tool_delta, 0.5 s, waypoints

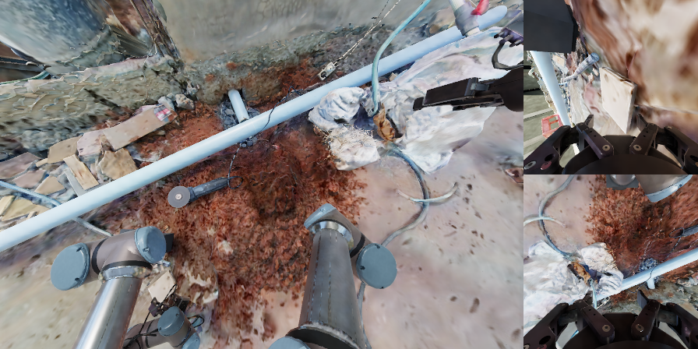R 386 273 238, -2 89 46, -100 -2 1, 88. L -509 893 -414, -78 59 22, 48 79 -39, 87. Camera 1029, 0 96 27, 100 0 0

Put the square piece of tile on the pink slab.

L500499536500501498499
